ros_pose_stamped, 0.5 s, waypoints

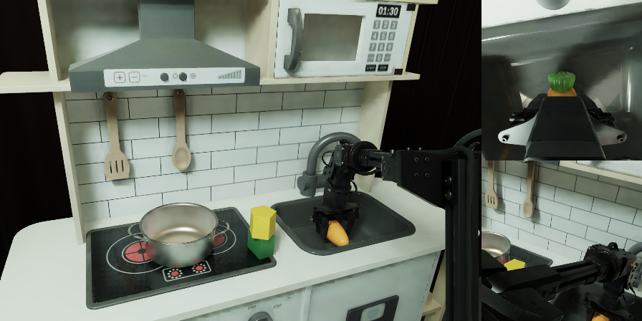R 356 -134 -23, 1 0 -100, -19 -98 0, 35. Camera -102 290 358, 84 -40 -38, -42 -91 4
pose: {position: {x: 0.3560, y: -0.1335, z: -0.0231}, orientation: {x: -0.995, y: 0.096, z: -0.006, w: 0.002}}
gripper: {position: 0.0355}

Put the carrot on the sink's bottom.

pose: {position: {x: 0.3543, y: -0.1370, z: -0.0427}, orientation: {x: -0.996, y: 0.095, z: -0.001, w: 0.001}}
gripper: {position: 0.0000}
